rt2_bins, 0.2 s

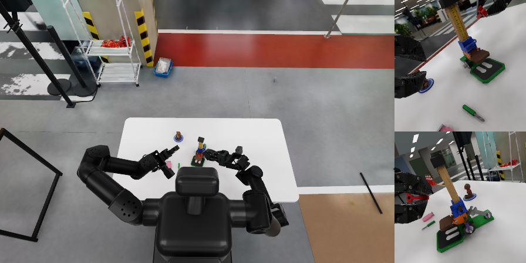R 439 -47 156, 42 80 -42, -49 -19 -85, 8. L 484 126 131, 67 -47 -57, -17 65 -74, 21. Camera -189 -4 1384, 54 0 -84, 1 -100 1

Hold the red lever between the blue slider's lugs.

0 124 136 133 142 136 105 255 119 120 137 139 111 109 200
